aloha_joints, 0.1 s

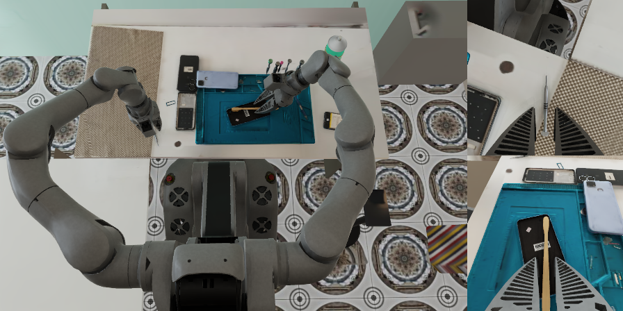R joints -5 -38 -110 -46 45 11 68, 582 -158 30, -4 56 -83, 100 6 0, 27. L joints -11 50 120 -88 12 -31 -60, 498 243 27, 0 0 -100, -33 94 0, 32. Camera -6 -43 1244, 31 -1 -95, -2 -100 1
[-0.201, 0.880, 2.096, -1.539, 0.205, -0.548, -1.039, 0.27, -0.091, -0.656, -1.917, -0.796, 0.785, 0.195, 1.179, 0.23]

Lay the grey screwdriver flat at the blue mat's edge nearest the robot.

[-0.193, 0.874, 2.098, -1.533, 0.214, -0.539, -1.032, 0.26, -0.091, -0.656, -1.917, -0.797, 0.785, 0.195, 1.179, 0.23]
